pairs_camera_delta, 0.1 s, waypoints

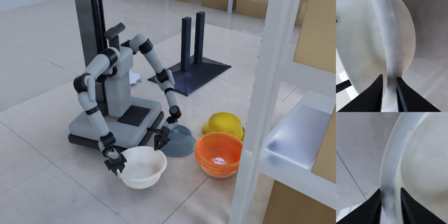R -264 321 1623, 6 79 61, 84 -37 39, 23. L -67 214 1779, -43 88 -18, 37 36 86, 16. Camera 1333, 0 -83 -56

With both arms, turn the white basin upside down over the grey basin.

R: position x=+53 y=-68 z=-15 rotation rx=+7.6 ry=+1.3 rz=-2.6 grip=-23 | L: position x=+56 y=-71 z=-21 rotation rx=-0.4 ry=-5.2 rz=+2.6 grip=-16
